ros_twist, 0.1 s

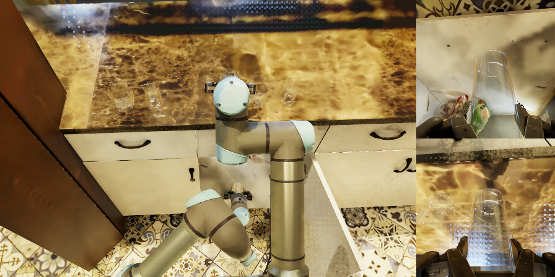R 602 -88 114, 71 -7 -70, 9 100 -1, 58. L 603 -173 -716, 72 -6 -70, 9 100 0, 59. Camera -41 -1 860, 52 -2 -85, -4 -100 -1

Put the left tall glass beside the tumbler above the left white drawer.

right_twist: {linear: {x: 0.042, y: 0.023, z: -0.001}, angular: {x: 0.02, y: -0.02, z: 0.07}}
right_gripper: {position: 0.019}
left_twist: {linear: {x: -0.020, y: 0.019, z: 0.046}, angular: {x: 0.00, y: -0.02, z: -0.10}}
left_gripper: {position: 0.019}
